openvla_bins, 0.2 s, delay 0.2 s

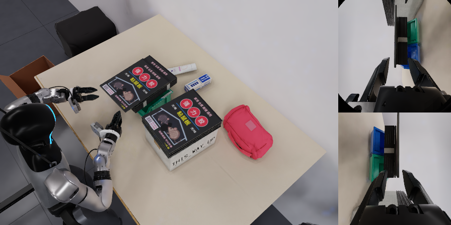R -208 13 1227, 21 -80 57, 3 -58 -82, 32. L -322 -84 1289, 99 -8 8, -2 56 83, 41. Camera 1151, 0 -55 -84

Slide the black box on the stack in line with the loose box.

128 128 128 127 128 128 9 128 128 128 128 127 128 13
